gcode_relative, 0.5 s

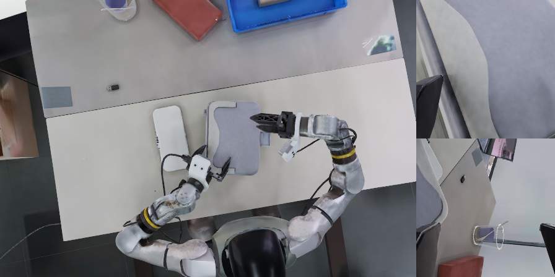R 314 -92 276, 32 88 -36, 29 28 92, 64. L 256 26 168, 59 -65 -48, -61 -75 26, 75. Camera 259 50 1327, 4 -1 -100, -22 -97 0

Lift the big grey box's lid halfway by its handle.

T1 G91 G1 X0.0 Y0.0 Z0.0 A0.0 B0.0 C0.0 S65.2
T2 G91 G1 X-1.0 Y-6.5 Z-0.6 A-0.1 B0.1 C-0.1 S75.1
